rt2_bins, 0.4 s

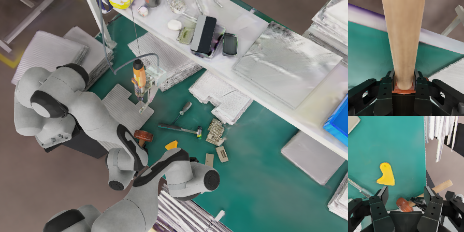R 402 -258 187, -15 35 -93, -98 -18 9, 60. L 303 -33 25, 53 43 -73, -64 77 -1, 28. Camera 325 -323 1369, 16 23 -96, 83 -56 0

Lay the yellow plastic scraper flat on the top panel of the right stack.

0 149 144 94 156 127 142 75 128 128 162 128 128 128 254
